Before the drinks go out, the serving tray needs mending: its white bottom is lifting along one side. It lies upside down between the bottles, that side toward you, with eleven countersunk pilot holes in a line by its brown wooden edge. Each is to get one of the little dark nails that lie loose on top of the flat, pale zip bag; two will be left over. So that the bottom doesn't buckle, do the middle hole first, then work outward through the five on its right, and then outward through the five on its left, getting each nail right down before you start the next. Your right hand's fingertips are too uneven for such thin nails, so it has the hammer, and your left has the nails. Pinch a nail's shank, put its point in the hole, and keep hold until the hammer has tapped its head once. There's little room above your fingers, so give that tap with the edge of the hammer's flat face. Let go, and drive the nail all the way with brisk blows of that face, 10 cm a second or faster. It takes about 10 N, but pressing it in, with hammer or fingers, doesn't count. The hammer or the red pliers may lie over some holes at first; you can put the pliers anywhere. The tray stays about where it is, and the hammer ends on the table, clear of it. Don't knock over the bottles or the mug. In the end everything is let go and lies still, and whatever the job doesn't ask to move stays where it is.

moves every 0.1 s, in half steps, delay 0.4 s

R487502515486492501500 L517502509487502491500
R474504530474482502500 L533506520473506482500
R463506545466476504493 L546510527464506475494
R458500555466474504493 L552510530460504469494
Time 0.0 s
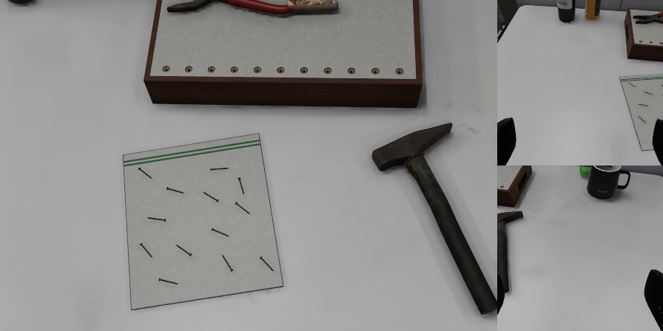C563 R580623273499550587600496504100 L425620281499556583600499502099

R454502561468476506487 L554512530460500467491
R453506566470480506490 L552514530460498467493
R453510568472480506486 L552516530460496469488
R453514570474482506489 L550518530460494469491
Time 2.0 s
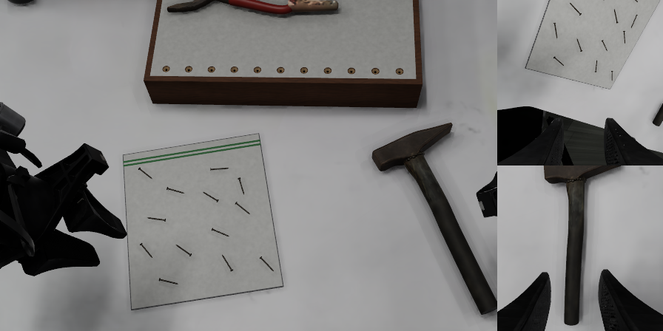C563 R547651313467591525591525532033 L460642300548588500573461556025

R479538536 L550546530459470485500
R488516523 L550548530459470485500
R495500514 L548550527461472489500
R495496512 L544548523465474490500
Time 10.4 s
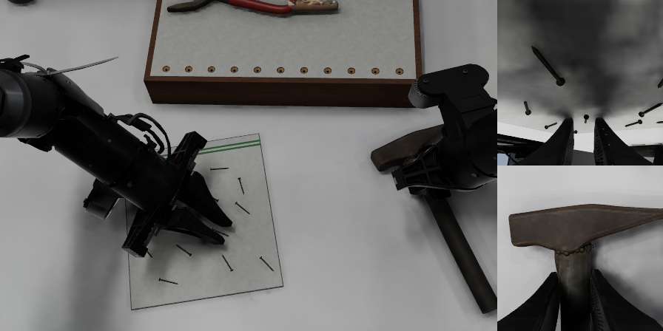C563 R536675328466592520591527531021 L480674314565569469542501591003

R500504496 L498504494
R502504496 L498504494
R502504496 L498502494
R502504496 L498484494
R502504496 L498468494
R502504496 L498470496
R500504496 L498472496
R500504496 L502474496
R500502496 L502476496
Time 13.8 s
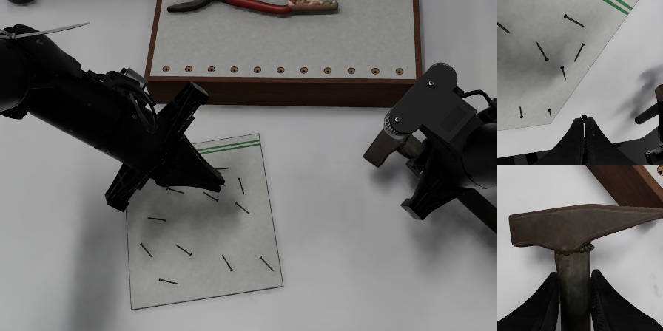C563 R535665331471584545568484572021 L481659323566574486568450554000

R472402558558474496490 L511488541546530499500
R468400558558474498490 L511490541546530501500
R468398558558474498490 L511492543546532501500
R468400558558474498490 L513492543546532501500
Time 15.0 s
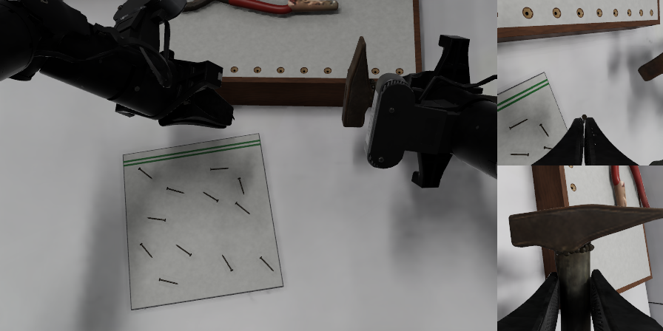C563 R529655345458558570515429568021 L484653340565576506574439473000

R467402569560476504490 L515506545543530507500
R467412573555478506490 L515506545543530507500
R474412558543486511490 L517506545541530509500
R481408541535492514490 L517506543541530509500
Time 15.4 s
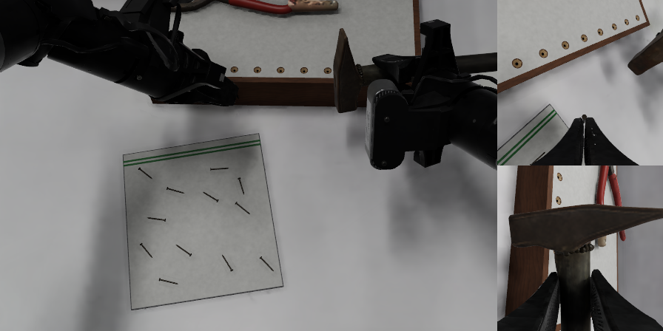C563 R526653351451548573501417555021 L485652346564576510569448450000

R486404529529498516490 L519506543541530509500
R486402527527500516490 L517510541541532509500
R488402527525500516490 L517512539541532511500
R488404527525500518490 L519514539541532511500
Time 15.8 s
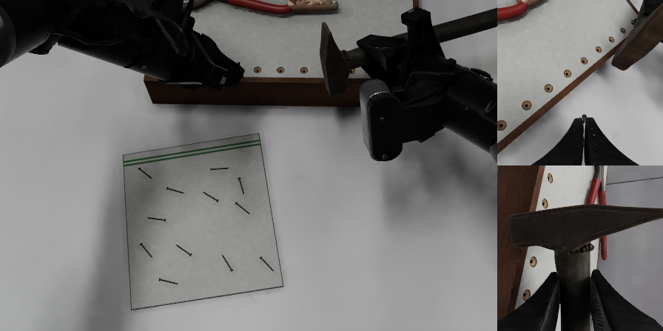C563 R523655358444540573490410542021 L487652353564575516559465427000

R490414523521500517490 L523518536537528509500
R493436515515500513490 L524522532531524508500
R499466508507502508490 L522520528523520506500
R502492502 L521518517512512503500
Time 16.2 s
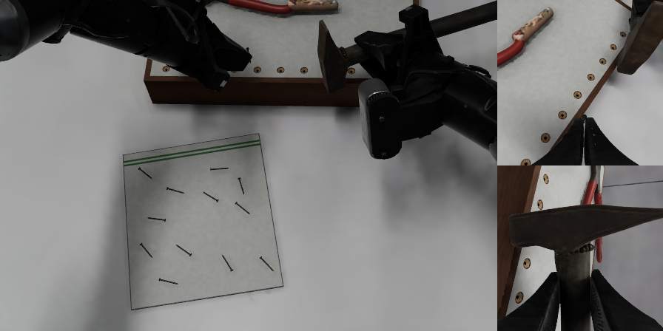C563 R522651360443536574491408538021 L489652358563575520545485412000

R504504500 L521516509506508502500
R502506500 L520518503
R502506500 L518518501502504502500
R502506500 L518516501
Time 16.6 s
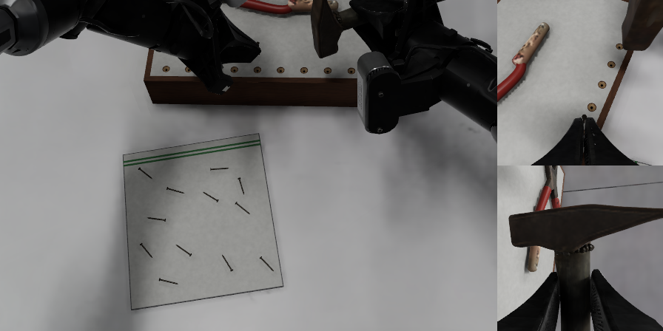C563 R521642362441527576496405530021 L491655362563575521533499406000

R502506500 L518514501
R500506498 L514512503
R500504498 L512510503
R500504498 L508510505
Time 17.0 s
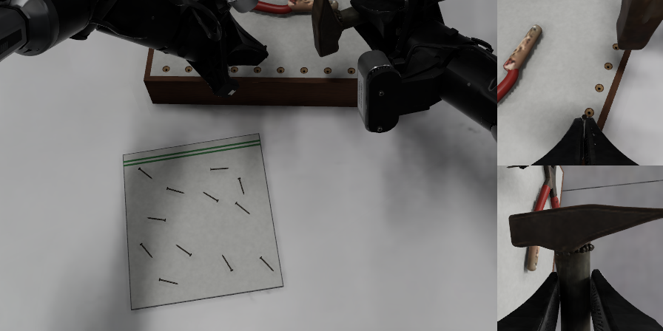C563 R521642362441527577496405530021 L493656361563575520531499405000

R500504498 L506510506
R500504498 L506510506
R500504498 L506510506
R500504498 L506508504
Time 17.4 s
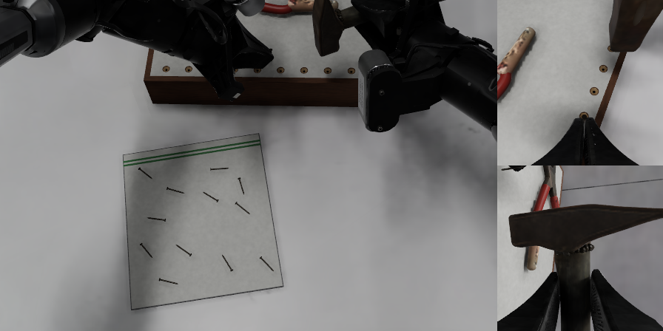C563 R521642362442527577497405531021 L494656360563575519530499405000

R500504498 L506504502
L504500502
hold
hold
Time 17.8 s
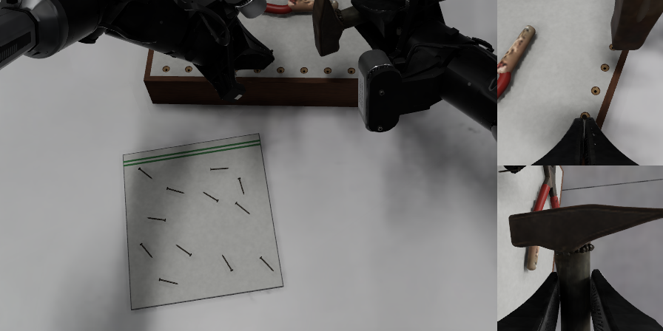C563 R521642362442527577497405531021 L495658360563575520530500405000

hold
hold
hold
L504508500
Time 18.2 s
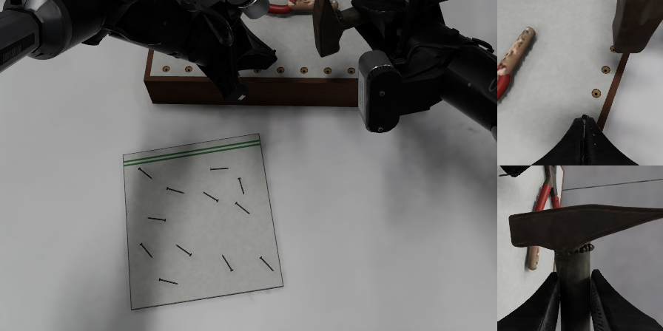C563 R521642362442527577496405531021 L495658361563575520531500405000

L508516497
L508516497
L504514496
L500512496
L498512494
L498512494
L498510496
L498510496
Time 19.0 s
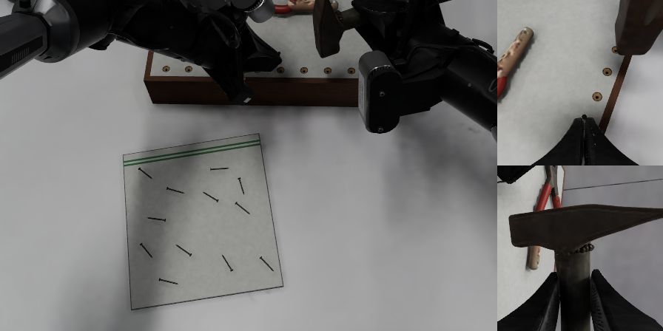C563 R521642362442527577496405531021 L496659361563575521531501405000

L498510496
R498498502500500502490 L498510496
R496498502 L498512494
R490498505502502502490 L498512494
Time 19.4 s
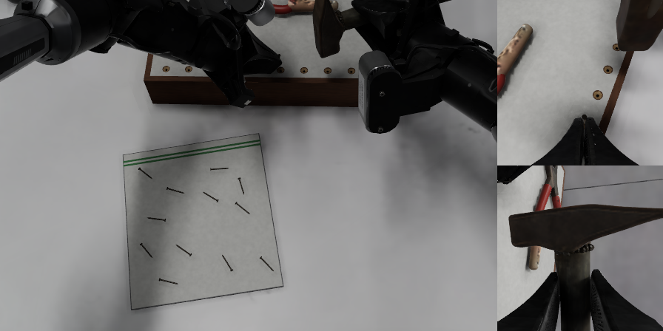C563 R521642362442527577496405531021 L496661361563575521531501405000

R484498507 L498514494
R477500510502502504490 L498514494
R467498510504502506490 L498512494
R461498515504502506490 L498512494
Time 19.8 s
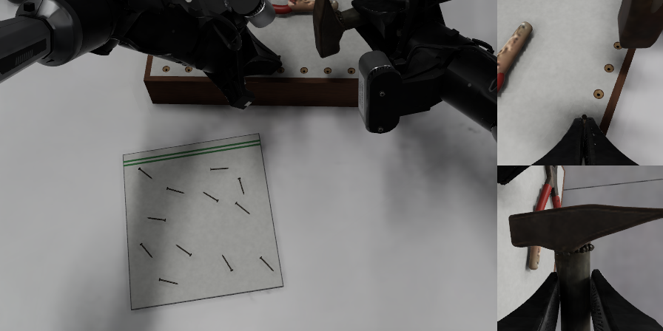C563 R521643362442527577497405531021 L496661361563575521531501405000

R461496515506502506490 L498512494
R471492512506500504490 L496510494
R475492512506498504490 L496510494
R477492512506498504490 L496510494
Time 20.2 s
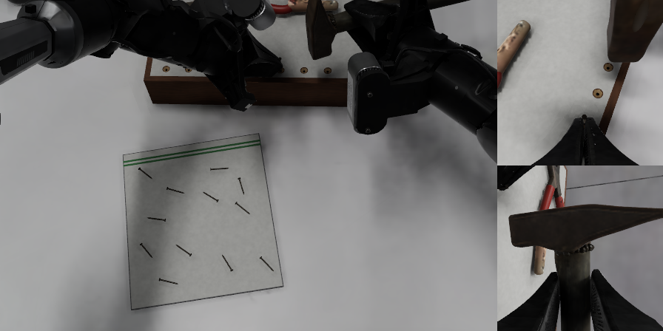C563 R518645363444528578499406533021 L496662361563574521531501405000

R477492510506498504490 L496510494
R480490507506498504490 L498510494
R480488507508498501490 L496510494
R480488507508498501490 L495510492
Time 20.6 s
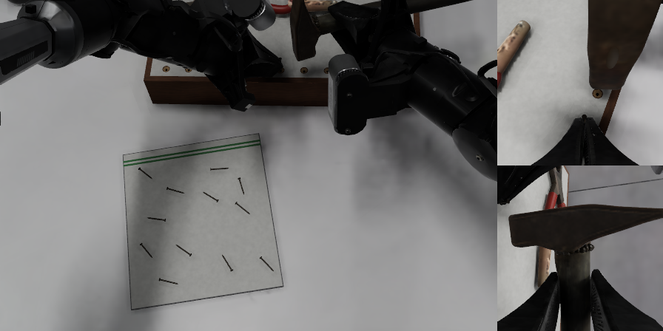C563 R515647364444527578500406533021 L497662361563574521531501405000

R482488507508498503490 L493512490
R486486505506498504490 L493512490
R488484505506498504490 L493510492
R488482505508498503490 L494506494
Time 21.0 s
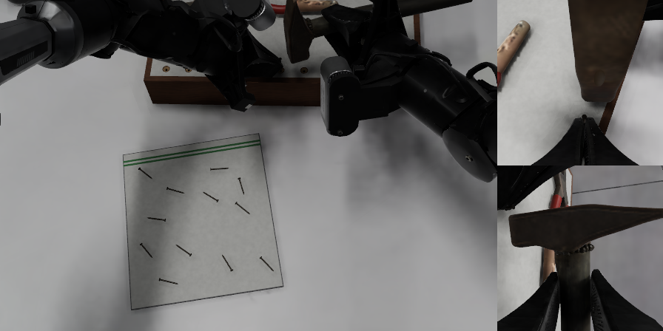C563 R513649365444528578500406533021 L497662361564574521531501405000

R488480505508498503490 L494506496
R488480505508498503490 L496506498
R488480505508498503490 L496506498
R490482505506498504490 L496504498
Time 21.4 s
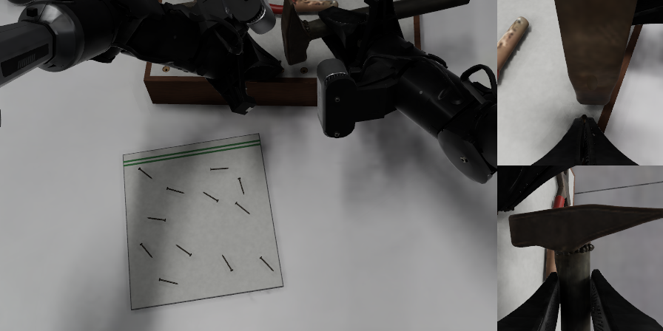C563 R513650365444528578500406533021 L496663361563574522531501405000

R494488502 L496504498
R498496500 L496506498
L496504498
L498504496
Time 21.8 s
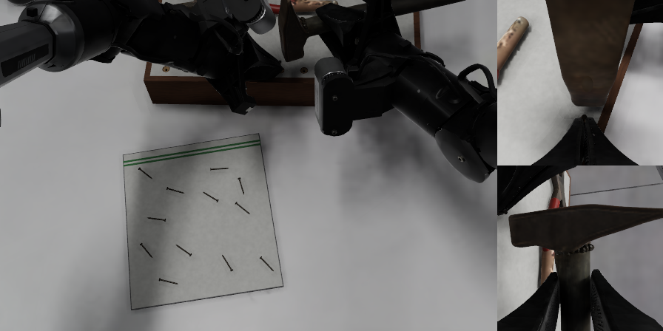C563 R512648365444525579501405531021 L496663361563574522531501405000

L498504496
L500504496
L500504496
L500504498
L500502498
L500502496
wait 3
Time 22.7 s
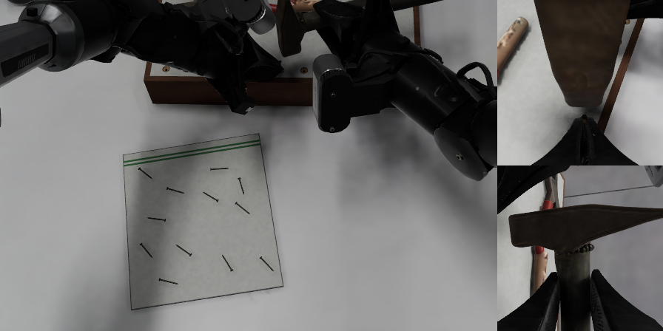C563 R512647366443524579501405530021 L496663361563574521531501405000

hold
R496476498
R492450499
R494484498
R496524500
R500564502
R502588502
R504534502
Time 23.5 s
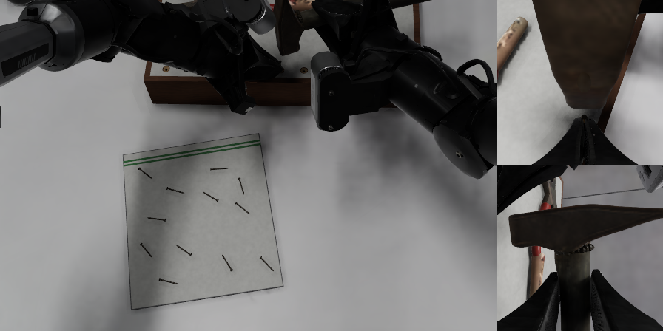C563 R510644365443524579501405530021 L496663361563575521531501405000

R504474500
R502448496496500494490
R502446496494500506490
R500456498495500518490
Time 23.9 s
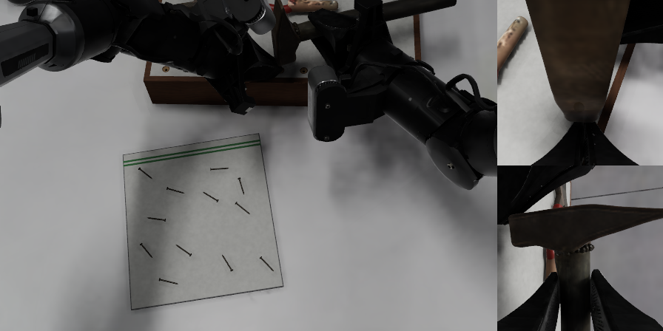C563 R510651366443521579504404528021 L496663361563575521531501405000

R500472498492500527490 L500500500498500500514
R500478500492500531490 L500502500498500500512
R502482500496500522490 L488488497500500500508
R504490500499500512490 L472474500
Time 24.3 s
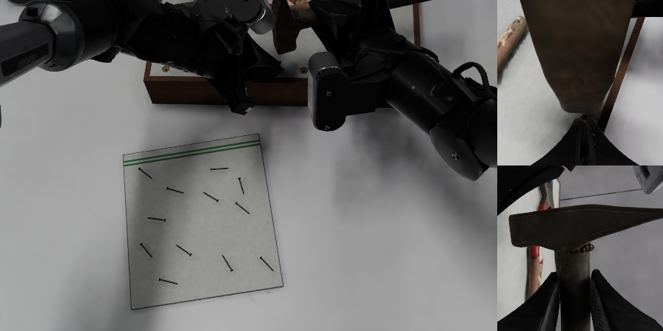C563 R510644365442522579506405530021 L496663360563575521531501405000

R502528500503500488490 L465464488496490498500
R500562498508502469490 L465452482492484495500
R496586494513502455490 L477450482483474491500
R493594490513502451490 L489446485477470490500
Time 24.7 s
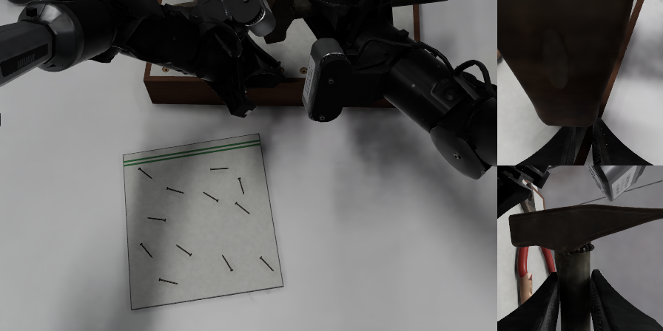C563 R508641365440516578518407533021 L495663358563575518530498405012

R500536496503502484490 L497446488475466488500
R510478503495500514490 L499450486473466488500
R518456505482500533490 L499454484471466490500
R523432506481500543490 L501456484471466490500
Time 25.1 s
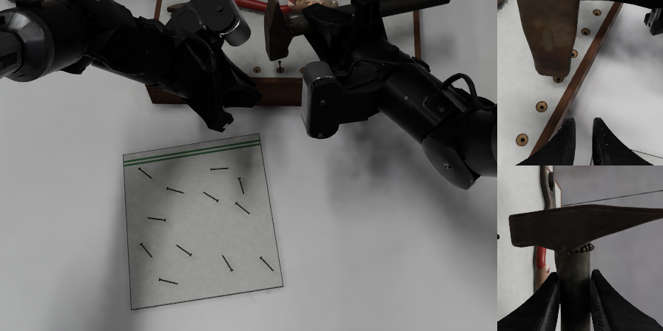C563 R508651364443522579499404526021 L489662351562577513539484409012

R514472503493502515490 L503458484471466492500
R504526500503502484490 L505460482471468492500
R496572494511502459490 L505462482470468494500
R491594491511502451490 L507462481470468494500
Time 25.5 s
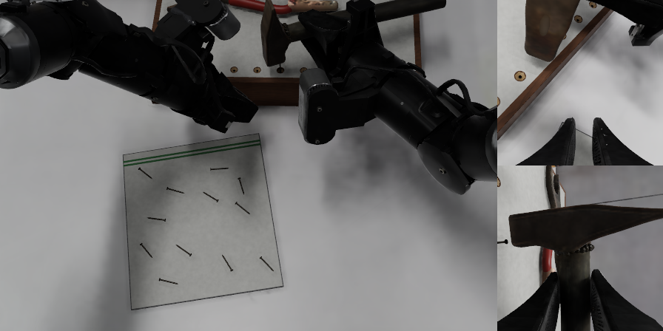C563 R508646365440518578511405530021 L488660344563578507553464423012

R500542496501502482490 L507464481470468496500
R510480503493502515490 L509464479470468496500
R518456505482500533490 L511466479470470498500
R523432506479500544490 L515468479470472498500
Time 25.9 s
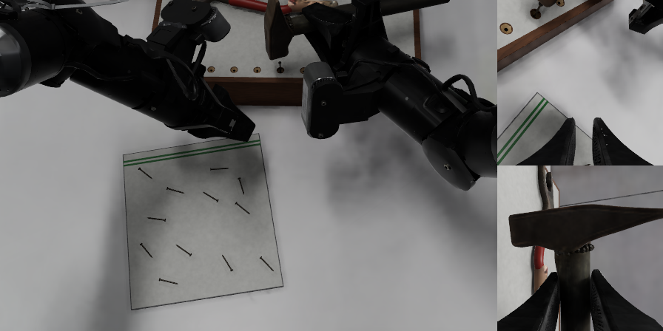C563 R508650365442520579503404527021 L488659338562578500563449441012

R514472503491502515490 L517470479470472500500
R504528500503502484490 L516472477470472502500
R496574494509502459490 L517474479470472502500
R491596491511502451490 L517474479470472504500
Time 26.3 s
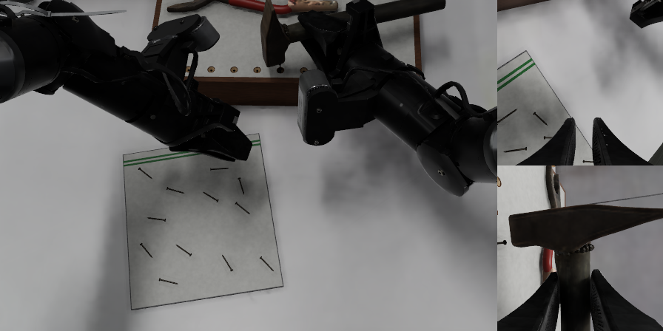C563 R508647365440517578512405530021 L487659330562578491573439470012

R500542496501500480490 L517476481470472504500
R510480503493500513490 L517478481470474506500
R518456505482500531490 L517480483471474508500
R523430506481502541490 L517482483471474508500
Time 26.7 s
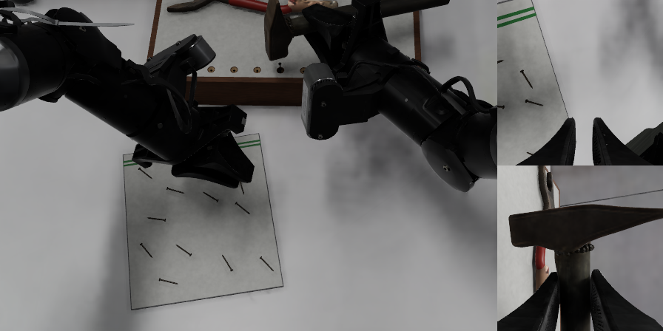C563 R507652364443521579500403526021 L487659322560577481578438497012

R514472505491502515490 L519486483471474510500
R504528500503502484490 L519490483469474512500
R498576494509502459490 L519496485469476514500
R491596491511502451490 L519500485467476514500
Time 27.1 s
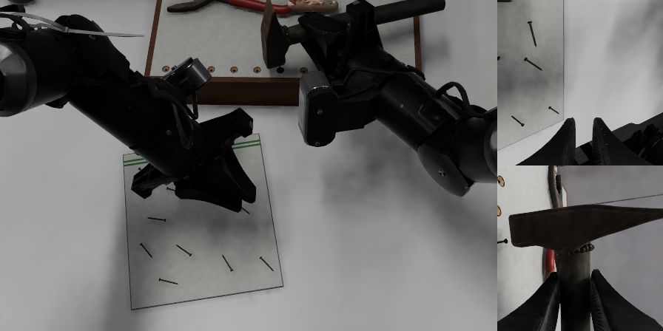C563 R507649364441519578508405529021 L488659317559577474581445519012

R500542496501502482490 L519500489469476516500
R510480503493502513490 L520500493471476516500
R518456505482500531490 L522502498471478518500
R523432506481500543490 L522504502471478518500
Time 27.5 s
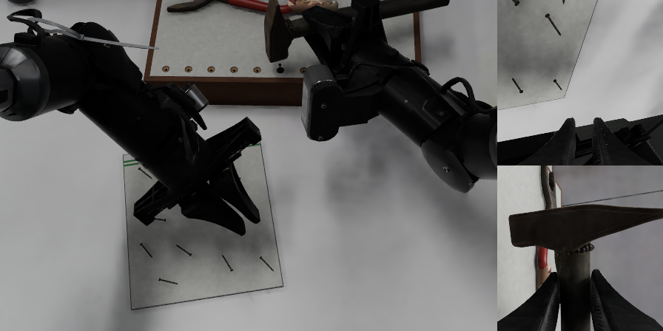C563 R508653364443521579500403526021 L489660309555575463582462543012

R514472505491502515490 L522508504477480516500
R504528500503502484490 L523510506483484513500
R496572494511500459490 L521510513492490507500
R491594491513500451490 L519510517498496502500
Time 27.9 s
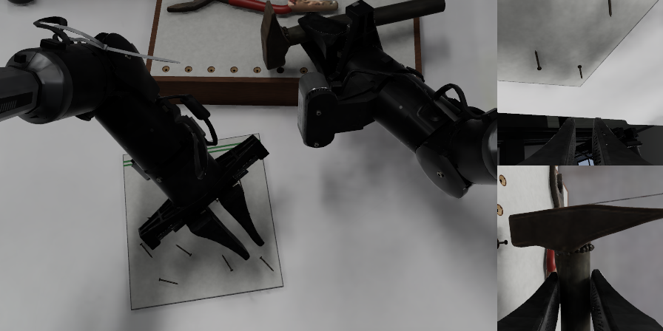C563 R508648365440518578511405530021 L489663304550572452579485559012

R500540496501502482490 L520502521
R510478503493502515490 L520494523508498495500
R518456505480502533490 L520488523510498495500
R523432506479500544490 L520486523510498495500
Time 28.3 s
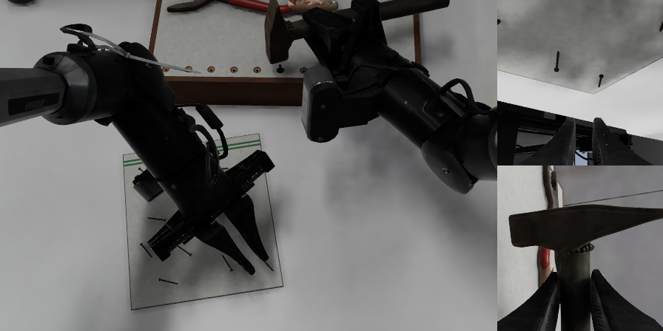C563 R508651365442520579503404527021 L490667302547570447576499565012

R514472505493502515490 L520486523510498493500
R504528500503502484490 L518486525510498493500
R496572494511502459490 L516488521508500495500
R493586490511502455490 L513490515506498496500
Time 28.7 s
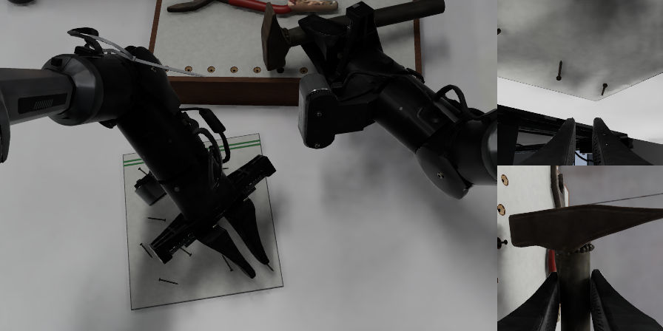C563 R507650364441519578508405529021 L490668302546570445576501565012

R495568492508500465490 L509494507
R502522500501502486490 L504496504
R508508503492502497490 L502496504
R510502505488502503490
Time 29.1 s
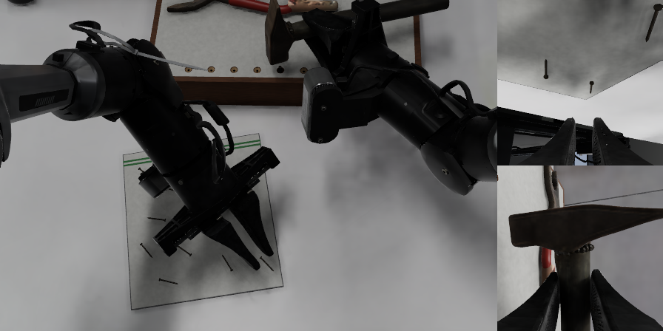C563 R508654364443521579500404526021 L491667304547571447576498565012

R510496505488502505490
R508490505490500507490
R509484507492500507490
R509478509494502506490
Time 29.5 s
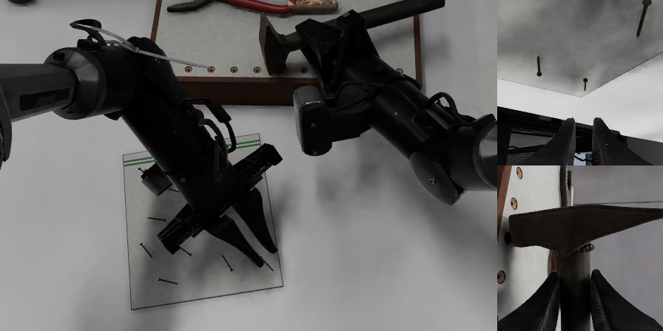C563 R507653364443521580498403524021 L492667304548570448575497566012

R509472509496502506490
R509470511499502508490
R509474509498502506490
R509482509
